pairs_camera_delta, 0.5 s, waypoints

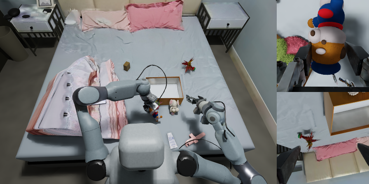R 388 27 1085, -10 -36 93, -99 -9 -14, 90. L 99 144 1156, 25 60 76, -67 67 -31, 48. Camera 1153, -2 -53 -85

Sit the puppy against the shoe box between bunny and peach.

R: position x=+0 y=+0 z=+0 rotation rx=+0.0 ry=+0.0 rz=-0.1 grip=+1 | L: position x=+38 y=-14 z=-4 rotation rx=+24.2 ry=+12.2 rz=+19.5 grip=-44
